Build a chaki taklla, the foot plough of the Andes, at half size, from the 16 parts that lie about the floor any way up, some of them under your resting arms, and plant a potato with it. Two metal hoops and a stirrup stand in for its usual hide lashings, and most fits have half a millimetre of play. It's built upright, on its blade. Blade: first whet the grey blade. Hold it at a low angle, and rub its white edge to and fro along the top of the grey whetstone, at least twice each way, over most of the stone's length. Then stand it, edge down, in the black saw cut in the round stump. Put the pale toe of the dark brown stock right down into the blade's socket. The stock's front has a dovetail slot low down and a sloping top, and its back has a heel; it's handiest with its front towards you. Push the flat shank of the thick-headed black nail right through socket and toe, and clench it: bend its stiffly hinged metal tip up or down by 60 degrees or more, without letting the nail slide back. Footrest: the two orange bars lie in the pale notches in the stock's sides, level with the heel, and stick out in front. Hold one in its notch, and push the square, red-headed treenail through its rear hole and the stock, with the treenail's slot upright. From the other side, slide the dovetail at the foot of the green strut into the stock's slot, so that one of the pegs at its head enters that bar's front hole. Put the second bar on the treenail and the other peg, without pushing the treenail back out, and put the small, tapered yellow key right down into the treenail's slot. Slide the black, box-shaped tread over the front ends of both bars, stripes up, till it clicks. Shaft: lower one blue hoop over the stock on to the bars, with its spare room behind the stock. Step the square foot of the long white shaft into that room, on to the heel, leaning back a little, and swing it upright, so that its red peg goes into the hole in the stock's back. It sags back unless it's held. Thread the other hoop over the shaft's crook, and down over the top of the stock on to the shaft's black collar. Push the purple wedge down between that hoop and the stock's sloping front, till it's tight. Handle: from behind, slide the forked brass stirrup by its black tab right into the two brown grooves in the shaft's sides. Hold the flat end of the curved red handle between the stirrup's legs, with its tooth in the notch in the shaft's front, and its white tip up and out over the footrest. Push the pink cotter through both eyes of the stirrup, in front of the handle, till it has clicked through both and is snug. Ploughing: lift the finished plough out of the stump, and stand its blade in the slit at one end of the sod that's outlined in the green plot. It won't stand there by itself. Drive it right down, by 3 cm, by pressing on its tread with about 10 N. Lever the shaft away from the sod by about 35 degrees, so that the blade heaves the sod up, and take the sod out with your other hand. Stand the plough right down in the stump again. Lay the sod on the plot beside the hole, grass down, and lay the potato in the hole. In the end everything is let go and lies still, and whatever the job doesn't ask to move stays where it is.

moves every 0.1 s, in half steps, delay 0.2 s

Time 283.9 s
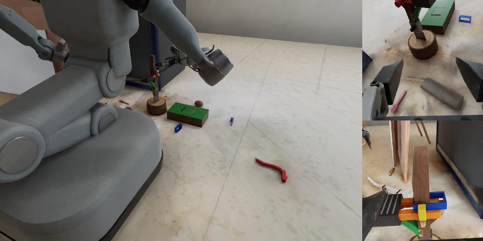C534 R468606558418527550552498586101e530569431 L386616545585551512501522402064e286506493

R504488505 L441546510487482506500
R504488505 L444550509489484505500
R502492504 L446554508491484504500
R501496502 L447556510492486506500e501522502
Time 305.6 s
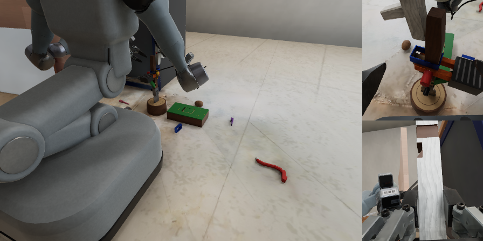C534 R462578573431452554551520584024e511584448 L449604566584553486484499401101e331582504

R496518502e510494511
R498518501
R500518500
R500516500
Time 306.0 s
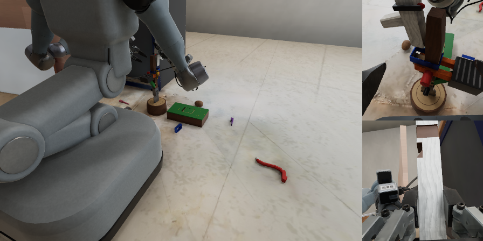C534 R461581574431452554551520584024e511584450 L449604566584553486484499401101e331582504

R498508501
hold
hold
hold
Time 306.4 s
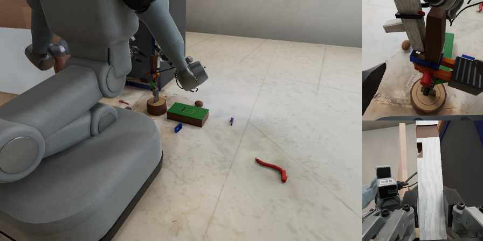C534 R461584574431452554551520584024e510584451 L449604566584553486484499401101e331582504

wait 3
R493500499
R488500497
R485500496504500498490
R489500496
R496502500
hold
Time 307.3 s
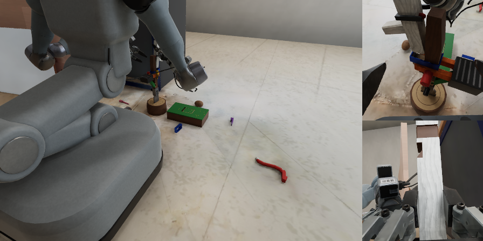C534 R459583573430452553551519584024e510584451 L449604566584553486484499401101e331582504

hold
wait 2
R499506498
R501512497
R502510499
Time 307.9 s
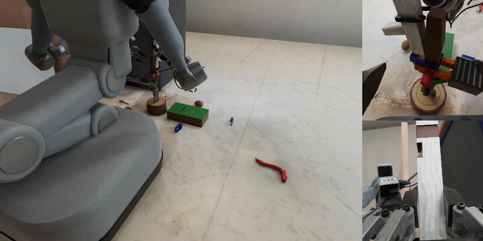C534 R459584573430452553551519584024e510584451 L449604566584553486484499401101e331582504

R503508501
R501508502
R501508502
R501506502498500501490
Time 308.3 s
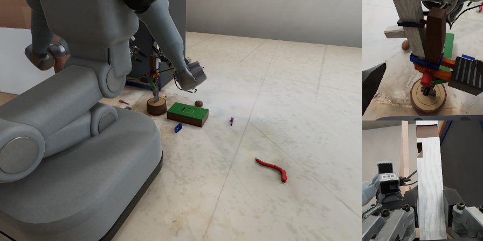C534 R459586573430452553551518584024e509584452 L449604566584553486484499401101e331582504

R503506501
R503506501
R504508503496500502490e509496505
R502510504e507496506
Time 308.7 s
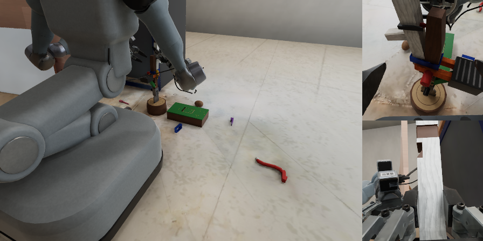C534 R459587573430452553551519584024e509585452 L449604566584553486484499401101e331582504

R503516501
R505516502496500502490
R502514504
R501512502
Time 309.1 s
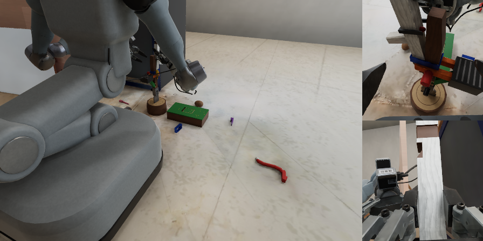C534 R459589574430453554550521584024e509584453 L449604566584553486484499401101e331582504

R501508502
R500506500
R499504498
R499504498
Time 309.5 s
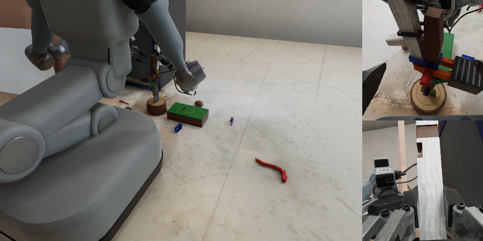C534 R460590574431452554550522584024e508584454 L449604566584553486484499401101e331582504

R499506498
R499506498
R499504498
R499504498
R499504498
R499504498
R499506498
R499506498
R499504498
R499504498
R499504498
R499504498
R499504498
R499504498
R499504498
hold
R499504498498500501532
R499504498498500501532
R500502500500500500527
R504496503502500499509
R503496501
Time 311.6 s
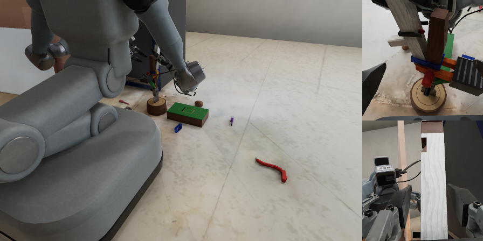C534 R459591574431453554550523584049e508585454 L449604566584553486484499401101e331582504

R503494501
R501494502
R501494502
R517506490
R532516478
R545532468497502495527
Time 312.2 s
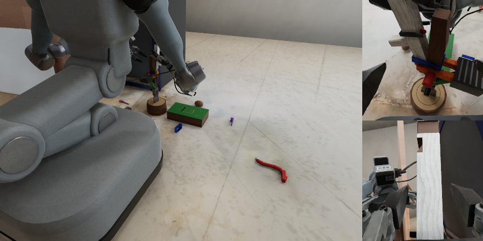C534 R460591574431452554550522584054e509584454 L449604566584553486484499401101e331582504

R549540464496502491527
R538530469497500493519
R528532471493500486505
R526542461491500476500
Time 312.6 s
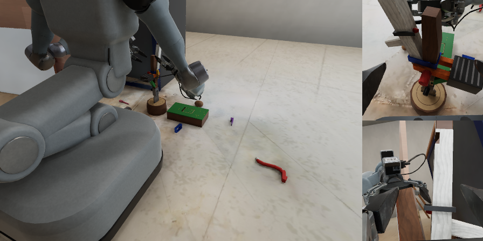C534 R467598567428456555550522584078e512583450 L449604566584553486484499401101e331582504

R522534467492500479500
R516530468491498480500
R517538461489496476500
R520532466492498479500
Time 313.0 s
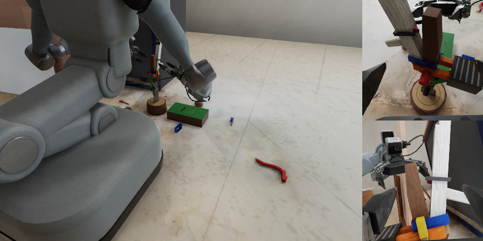C534 R471607559423471557553520582081e518579443 L449604566584553486484499401101e331582504

R516532468492498479500
R517538461489498476500
R520530466491498480500
R515530466493498481500
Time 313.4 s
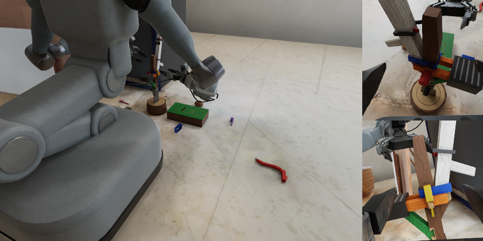C534 R475617552418489557555518582081e525574436 L449604566584553486484499401101e331582504

R518540463491498476500
R518534467491498480500
R516528468491498482500
R518538463489498476500
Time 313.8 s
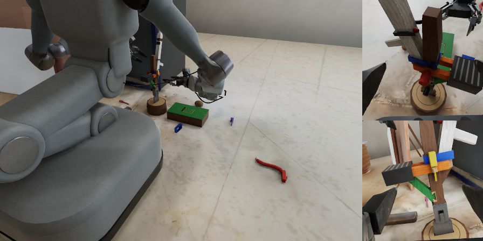C534 R479626543417507556556515581081e530568429 L449604566584553486484499401101e331582504

R518532467491498480500
R514530469493496481500
R518540463491496476500
R519532469491498480500
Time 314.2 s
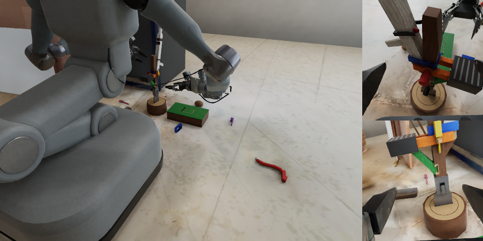C534 R483634536419524553557512581081e535562424 L449604566584553486484499401101e331582504

R516530468491498480500
R518540463489498476500
R515532466491498482500
R512530470491498482500
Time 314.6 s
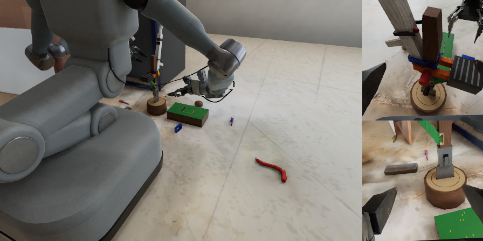C534 R488645526424544548557509581081e538556420 L449604566584553486484499401101e331582504

R518540463489498476500
R516530468492498479500
R514532469492498479500
R518540463489498476500
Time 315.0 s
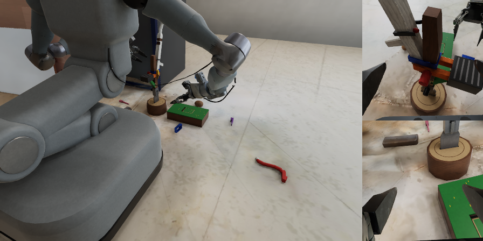C534 R491652520431557544557506582081e540551417 L449604566584553486484499401101e331582504

R514532469491498482500
R512530470491498482500
R517538465490498478500
R514532469491498482500
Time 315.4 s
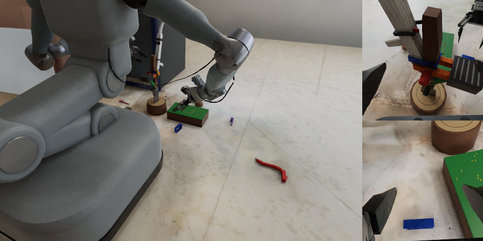C534 R495660512440570539557503582081e541548415 L449604566584553486484499401101e331582504

R511524477492498484500
R513522481495498485500
R508518485497498488500
R507516486496500491500
